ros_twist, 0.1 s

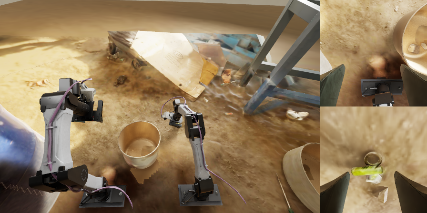R 507 -203 9, 11 11 -99, 99 -14 9, 69. L 278 305 388, 49 0 -87, -1 -100 0, 87. Camera -104 -23 923, 66 -2 -75, -1 -100 2

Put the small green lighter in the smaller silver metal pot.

right_twist: {linear: {x: -0.005, y: -0.001, z: -0.020}, angular: {x: -0.01, y: 0.06, z: 0.00}}
right_gripper: {position: 0.070}
left_twist: {linear: {x: 0.000, y: 0.000, z: 0.000}, angular: {x: 0.00, y: 0.00, z: 0.00}}
left_gripper: {position: 0.087}
